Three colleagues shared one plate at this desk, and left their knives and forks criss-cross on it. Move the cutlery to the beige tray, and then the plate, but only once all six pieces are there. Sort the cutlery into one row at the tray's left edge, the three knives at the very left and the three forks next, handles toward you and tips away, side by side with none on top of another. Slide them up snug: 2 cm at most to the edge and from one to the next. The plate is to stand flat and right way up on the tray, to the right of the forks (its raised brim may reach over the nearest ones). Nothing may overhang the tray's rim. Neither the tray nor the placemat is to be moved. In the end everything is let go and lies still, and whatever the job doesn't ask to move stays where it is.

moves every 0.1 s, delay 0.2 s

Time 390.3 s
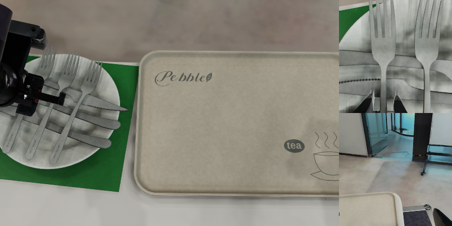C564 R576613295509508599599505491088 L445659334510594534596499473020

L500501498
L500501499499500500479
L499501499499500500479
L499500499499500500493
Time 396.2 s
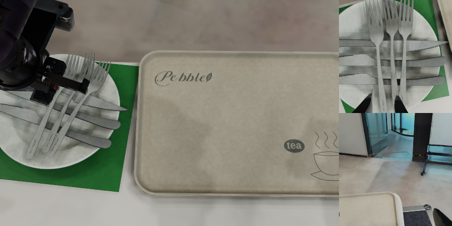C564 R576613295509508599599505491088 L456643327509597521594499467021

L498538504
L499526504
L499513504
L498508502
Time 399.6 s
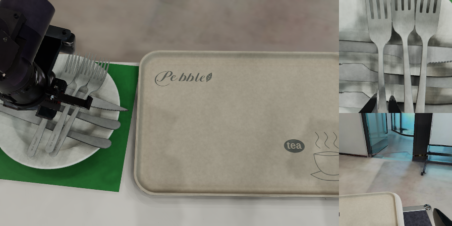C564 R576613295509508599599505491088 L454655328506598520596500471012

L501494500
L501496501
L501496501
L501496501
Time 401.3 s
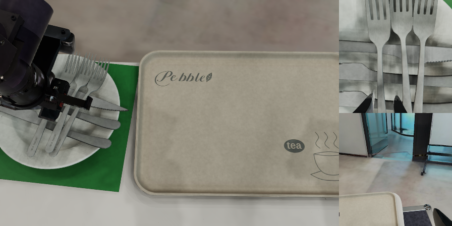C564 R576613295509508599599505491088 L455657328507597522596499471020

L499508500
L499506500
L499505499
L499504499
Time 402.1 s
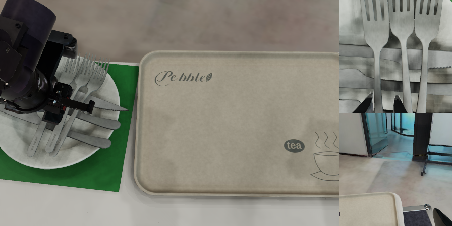C564 R576613295509508599599505491088 L455659328508597523596499471008

L499502499500500500493
L499501499500500500493
hold
hold
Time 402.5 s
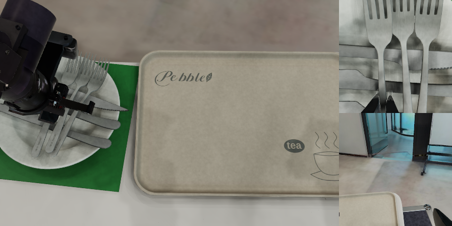C564 R576613295509508599599505491088 L455659329508597523596499471007

hold
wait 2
L499495499
L499489499
L501480499
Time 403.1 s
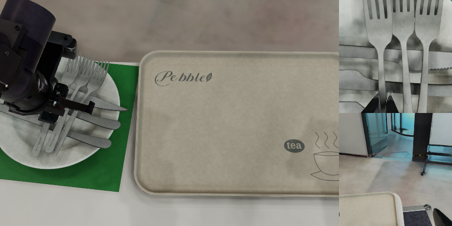C564 R576613295509508599599505491088 L455659329508597523596499471007

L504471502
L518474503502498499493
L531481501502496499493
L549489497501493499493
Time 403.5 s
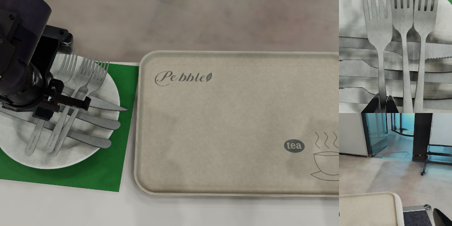C564 R576613295509508599599505491088 L455653328507597521596499472007

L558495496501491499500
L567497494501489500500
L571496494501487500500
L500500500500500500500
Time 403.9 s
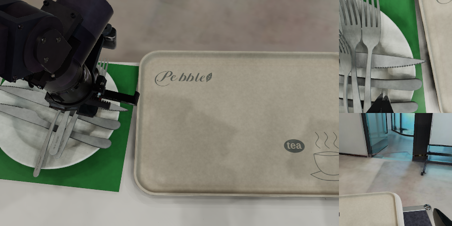C564 R576613295509508599599505491088 L477651326506597522598499479000

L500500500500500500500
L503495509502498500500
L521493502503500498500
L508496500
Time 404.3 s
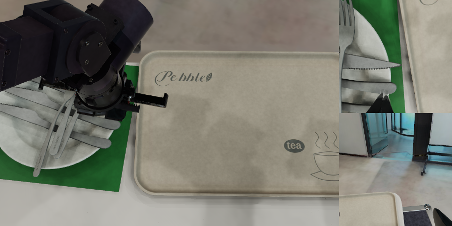C564 R576613295509508599599505491088 L483652325504598521598500481000

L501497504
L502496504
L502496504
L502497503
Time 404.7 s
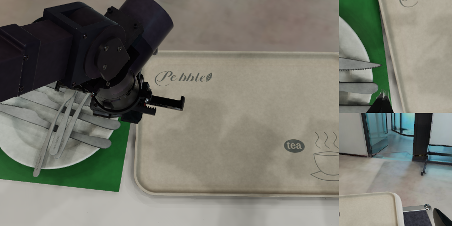C564 R576613295509508599599505491088 L485651324505598521598500481000

L501498502
hold
hold
hold
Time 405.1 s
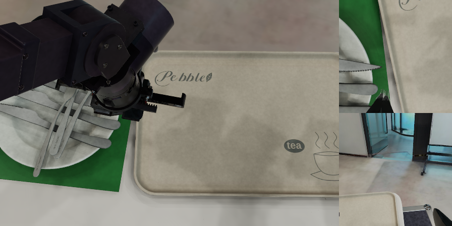C564 R576613295509508599599505491088 L486651325505597522598499481000

hold
L485495500501501500514
L469491499501503500510
L446484499501505500516
L435479499501508499510
L442482498501508499506
L457486498501508499500
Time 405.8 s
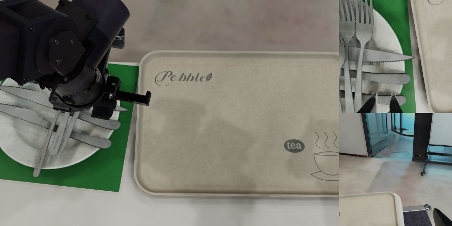C564 R576613295509508599599505491088 L467646324505597523598500479018

L481493497500506498500
L496497497499504498500
L503500496499503499500
L503501496
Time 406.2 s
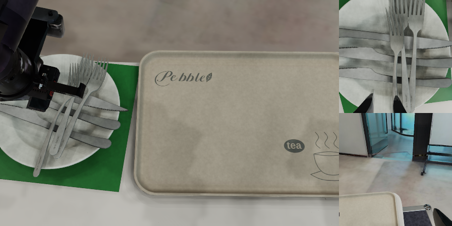C564 R576613295509508599599505491088 L454642325506597524597500475019

L502501497
L501500498
L501500498
hold
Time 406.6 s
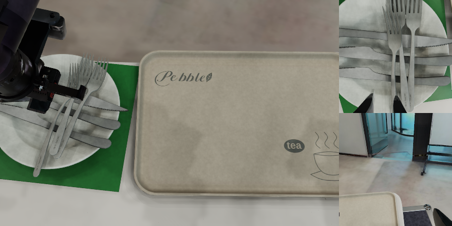C564 R576613295509508599599505491088 L455642324507597523596499473019

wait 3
L501506501499499500500
L502513502
L502523503498497500500
L503530504498496500500
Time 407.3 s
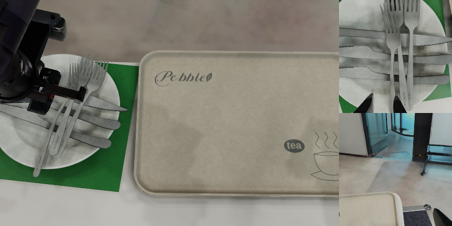C564 R576613295509508599599505491088 L455644324508597522596499473019

L503527504498496500500
L502521504499497500500
L501511503
L501505502
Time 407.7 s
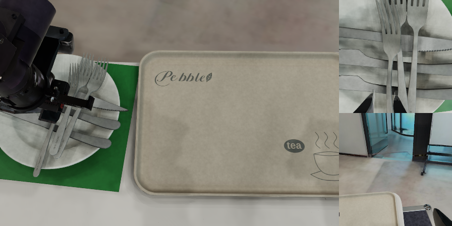C564 R576613295509508599599505491088 L456652325507598520597498476019

L500502501
L500502501
L500502501
L500502501
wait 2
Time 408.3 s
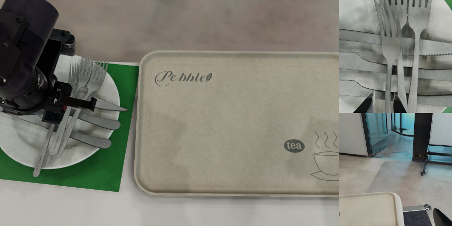C564 R576613295509508599599505491088 L456654325507598520597498477019

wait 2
L499501502
L499502504
L499502505
L499502505
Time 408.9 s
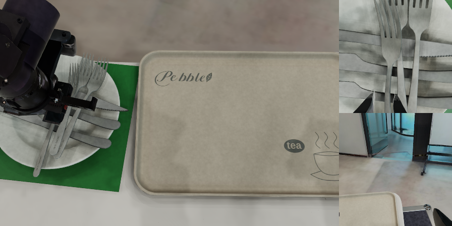C564 R576613295509508599599505491088 L456655326506598520597498477019

L499501503
hold
hold
hold
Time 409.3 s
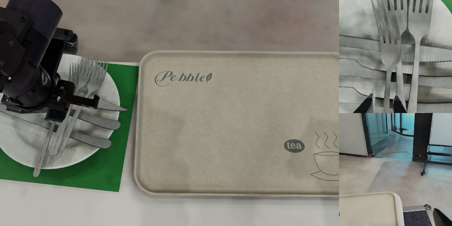C564 R576613295509508599599505491088 L457655327507598520597498477019

L497501501
L496501501
L497501500
hold
L500501498
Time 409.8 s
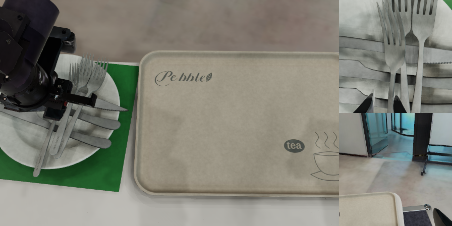C564 R576613295509508599599505491088 L456655328506598520597498477019

hold
hold
hold
hold
hold
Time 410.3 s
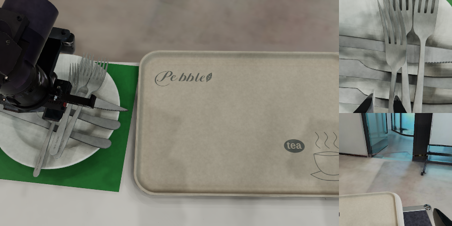C564 R576613295509508599599505491088 L455656327506598520597498477019

hold
L501500500500500500506
L501500500500500500506
hold
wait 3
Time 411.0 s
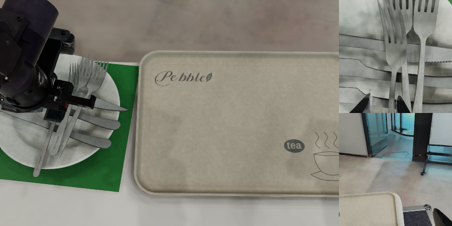C564 R576613295509508599599505491088 L455656327506598520597498477025

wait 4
L500502501
L500503501
L500506501
L500508501
L500508500
L500507500
L500505500
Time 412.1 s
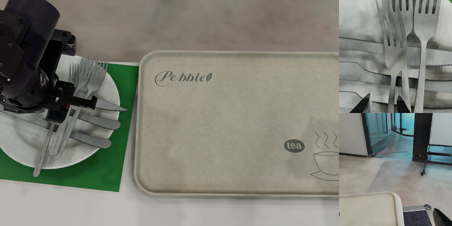C564 R576613295509508599599505491088 L456658327506598520597498477025

L500503499
L499502499500500500493
L499502499500500500493
hold
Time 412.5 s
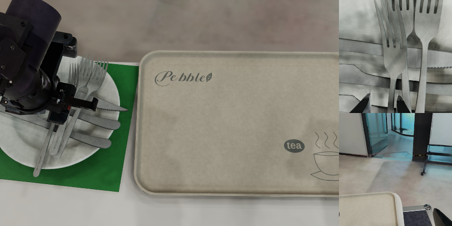C564 R576613295509508599599505491088 L456659328506598520597498477022

hold
hold
hold
L500500500500500500492
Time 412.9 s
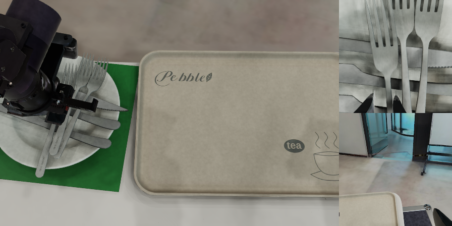C564 R576613295509508599599505491088 L456659327506598520597498477018

L500500500500500500492
hold
hold
hold
